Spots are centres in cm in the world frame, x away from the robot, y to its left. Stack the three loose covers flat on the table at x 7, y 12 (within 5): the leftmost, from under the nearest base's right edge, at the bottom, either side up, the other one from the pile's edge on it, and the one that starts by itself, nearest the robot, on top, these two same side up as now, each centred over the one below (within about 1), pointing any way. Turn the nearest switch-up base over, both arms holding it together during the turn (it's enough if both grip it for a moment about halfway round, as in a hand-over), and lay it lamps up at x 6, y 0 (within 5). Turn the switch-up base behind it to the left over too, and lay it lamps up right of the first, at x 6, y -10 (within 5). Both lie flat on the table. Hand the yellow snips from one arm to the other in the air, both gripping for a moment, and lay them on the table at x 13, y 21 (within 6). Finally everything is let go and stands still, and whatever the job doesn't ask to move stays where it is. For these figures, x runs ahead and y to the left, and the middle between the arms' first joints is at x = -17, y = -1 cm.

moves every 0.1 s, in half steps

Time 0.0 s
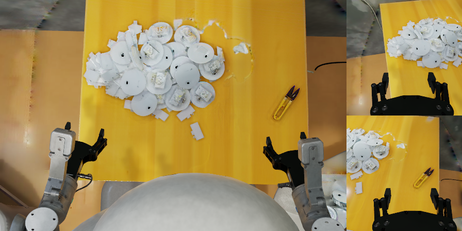C580 R556771289488558581599500514070e572702163 L445769294518555582598499479070e423704167

R492504503494498501462 L492502503494502502500
R486506503488496501462 L484502505488504505500
R465508513478488502474 L467500519479510510500
R449514516466482501492 L452502526469516513500
R434514528462476501500 L435496540463520517500
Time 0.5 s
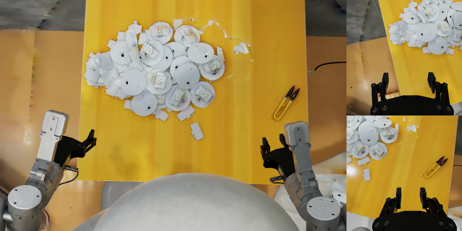C580 R549777289481575563597505523033e576710172 L438773295520574565596500471070e414708176

R422516533458472502500 L427496544457522520500
R415518539458468500500 L430492548463520519500
R411520544460466497500 L436494546471518518500
R406524546465462495500 L459496532481512512500
R404548532454452484500e631466814 L474496520489506507500
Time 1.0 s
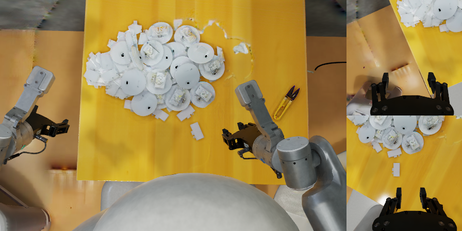C580 R525780295465588533589520542032e586725207 L424773302517591537590501457070e393713201

R398564531451444472500e575450843 L491498509494504502500
R405572538454438460500e516428856 L496498504e483486511
R414576551465436447500e450412841 Le486488503
R424568571481440441500e389398802 L496502500
R428554580497448442500e349400737
